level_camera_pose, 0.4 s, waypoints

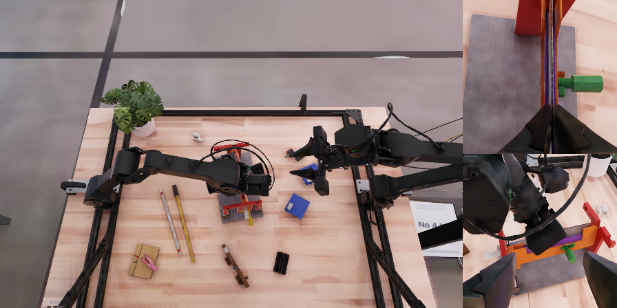R 162 749 328, -84 53 9, 10 0 99, 45. L 11 915 363, 12 85 51, 96 -23 16, 2. Camera 1029, -1 90 43, 100 1 0
R541687332416553509510500599045 L503729341512585551596477516002

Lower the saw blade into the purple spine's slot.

L502729341512585551596477517013
